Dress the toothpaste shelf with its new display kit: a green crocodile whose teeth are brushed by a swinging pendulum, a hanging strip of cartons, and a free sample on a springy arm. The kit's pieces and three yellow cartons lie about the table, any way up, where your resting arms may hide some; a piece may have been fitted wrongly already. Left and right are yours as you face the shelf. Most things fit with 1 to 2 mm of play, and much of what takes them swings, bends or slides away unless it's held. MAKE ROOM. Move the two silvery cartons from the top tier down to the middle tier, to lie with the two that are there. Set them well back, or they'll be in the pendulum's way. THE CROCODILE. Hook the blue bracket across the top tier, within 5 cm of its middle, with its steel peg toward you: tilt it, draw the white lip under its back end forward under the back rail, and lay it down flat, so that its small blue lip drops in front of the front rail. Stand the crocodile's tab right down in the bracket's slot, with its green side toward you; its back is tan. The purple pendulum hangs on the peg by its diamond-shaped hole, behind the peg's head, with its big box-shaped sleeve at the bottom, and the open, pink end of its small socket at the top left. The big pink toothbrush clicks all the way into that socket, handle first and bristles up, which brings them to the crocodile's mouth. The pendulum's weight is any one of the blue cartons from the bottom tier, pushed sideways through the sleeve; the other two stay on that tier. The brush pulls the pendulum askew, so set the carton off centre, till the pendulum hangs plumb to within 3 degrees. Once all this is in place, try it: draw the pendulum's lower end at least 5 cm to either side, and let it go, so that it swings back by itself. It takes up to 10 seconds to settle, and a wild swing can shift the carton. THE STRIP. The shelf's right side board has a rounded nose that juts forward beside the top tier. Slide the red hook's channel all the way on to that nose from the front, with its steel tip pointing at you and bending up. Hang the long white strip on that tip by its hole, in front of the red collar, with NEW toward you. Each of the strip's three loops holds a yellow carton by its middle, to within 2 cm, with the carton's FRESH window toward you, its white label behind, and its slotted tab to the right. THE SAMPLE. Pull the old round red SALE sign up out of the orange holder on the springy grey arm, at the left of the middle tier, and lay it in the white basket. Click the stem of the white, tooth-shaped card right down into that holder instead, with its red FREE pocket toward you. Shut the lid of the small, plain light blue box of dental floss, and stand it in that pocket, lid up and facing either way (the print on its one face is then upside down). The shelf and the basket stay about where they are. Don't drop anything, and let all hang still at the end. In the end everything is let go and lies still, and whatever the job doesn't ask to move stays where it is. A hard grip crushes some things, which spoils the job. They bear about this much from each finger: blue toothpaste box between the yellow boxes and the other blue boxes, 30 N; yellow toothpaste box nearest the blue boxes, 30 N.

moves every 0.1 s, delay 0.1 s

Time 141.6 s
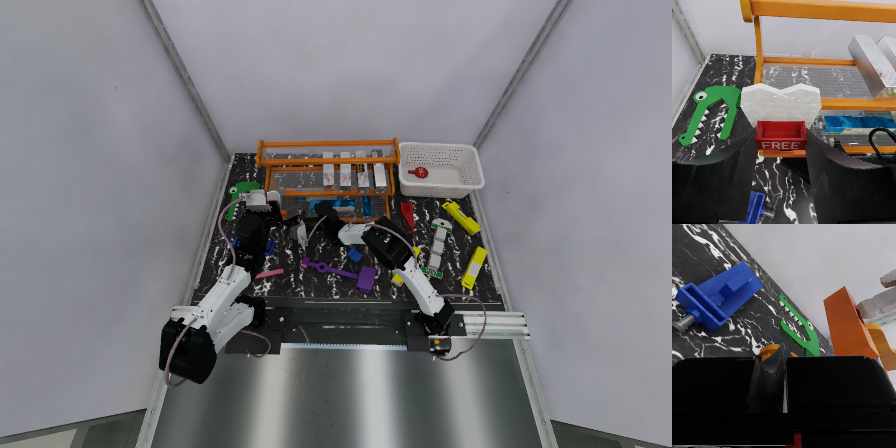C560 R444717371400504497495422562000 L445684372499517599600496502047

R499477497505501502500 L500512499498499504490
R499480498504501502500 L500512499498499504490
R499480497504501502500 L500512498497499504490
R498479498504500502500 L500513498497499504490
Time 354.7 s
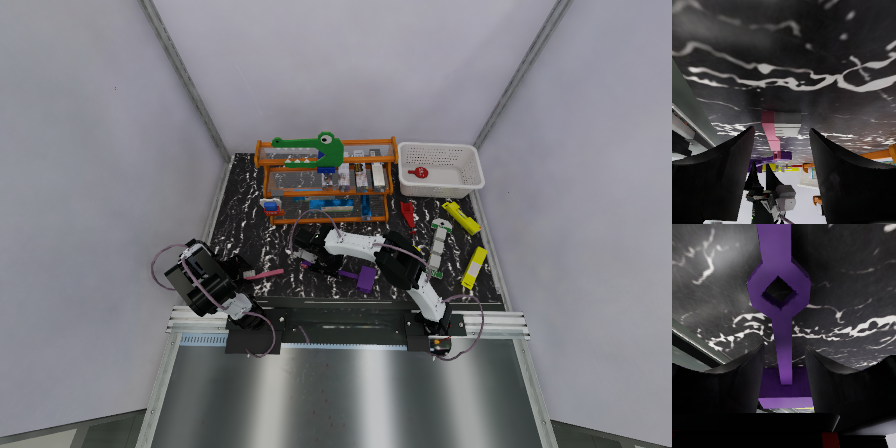C560 R500742332504600502531497595044 L417738328531595506477502597060

R506511498498500497500
R506511498498500497500
R506511499498500497500
R506511499498500497500
R506511499498500497500
R505511498498500497500
R505511498498500497500
R505510498498500497500
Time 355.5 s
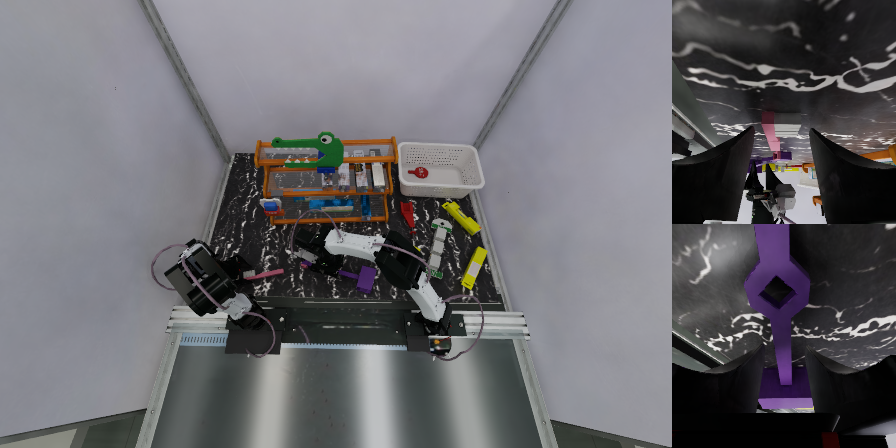C560 R500742332505600502531497595044 L417738328532595506477502597060

R504509498498500497500
R504508498498500497500
R504508498
R504508499
R504507499
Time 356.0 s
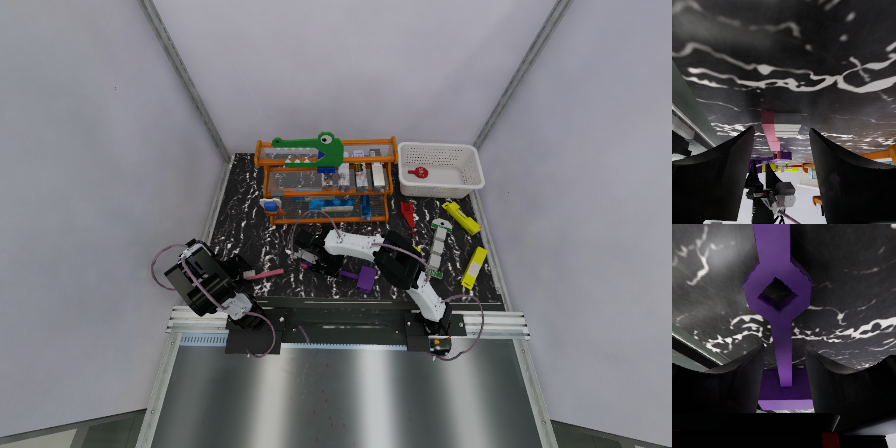C560 R501743331506600501531497595044 L417738328532595506477502597060

R503507499
R503507498
R503507498
R503506498
R503506498
R503506499
R503506499
R503506499
R503506499
R503507499
R503506499
R504498498
R505490496498499497500
R502482497
R499475498499499499500
R496477500
R497484500
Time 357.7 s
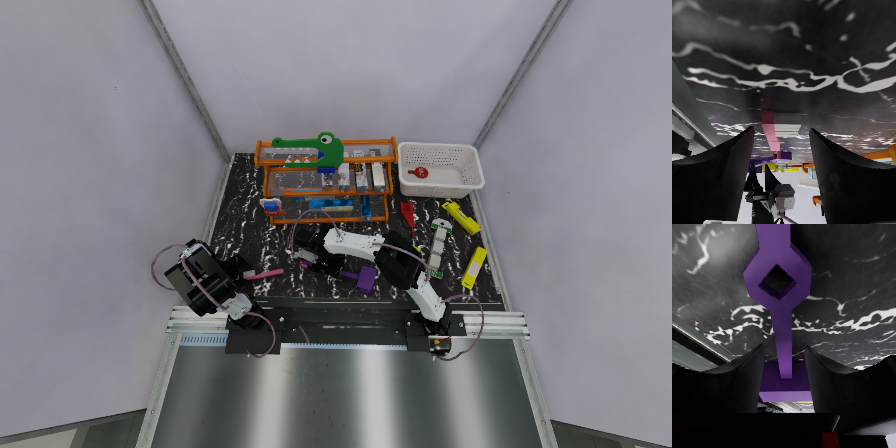C560 R501740331508600500531497595044 L417738328532595506477502597060

R499489499
R498489499
R497489500
R496490500
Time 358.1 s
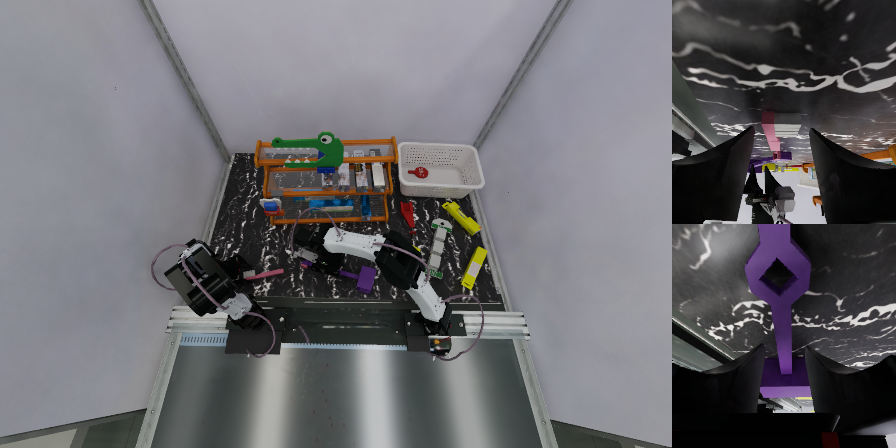C560 R502739331509600500531497595044 L417738328532595506477502597060

R496490500
R496490500
R496490500
R496490500
R496490500
R496490500
R496490501
R496492501
R498494500
